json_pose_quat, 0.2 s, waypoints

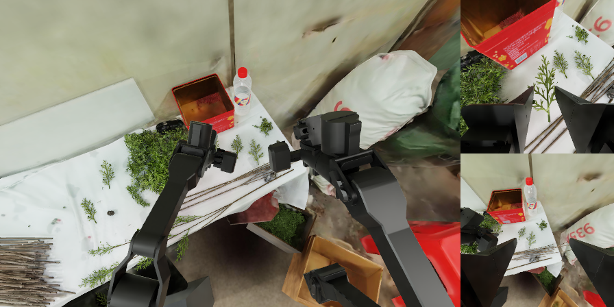R 354 -235 276, 74 -3 -67, -3 -100 1, 86. L 461 -27 101, 47 -29 -83, -53 -85 0, 31. Camera 149 -3 769, 40 -11 -91, -28 -96 0
{"right": {"position": [0.354, -0.235, 0.276], "rotation": [0.011, 0.914, -0.011, 0.404], "gripper": 0.086}, "left": {"position": [0.461, -0.027, 0.101], "rotation": [0.080, 0.921, -0.263, 0.277], "gripper": 0.031}}

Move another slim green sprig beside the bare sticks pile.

{"right": {"rotation": [0.010, 0.914, -0.010, 0.405]}, "left": {"position": [0.468, -0.008, 0.101], "rotation": [0.075, 0.925, -0.247, 0.278], "gripper": 0.027}}
